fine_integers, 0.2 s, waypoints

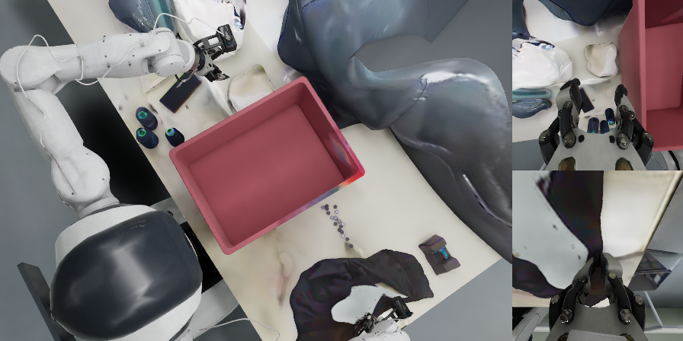R 460 -510 19, 2 0 -100, 4 -100 0, 9. L 438 425 321, 53 -7 -85, -14 -99 -1, 59. Camera 289 -59 1477, 7 14 -99, 86 -51 -1
46019,-50992,1921,-31394,-564,-390,904,43765,42532,32087,29798,-2170,8571,5884

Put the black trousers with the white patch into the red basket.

46004,-50672,3027,-31375,-559,-402,0,43787,42533,32096,29797,-2177,8566,6012
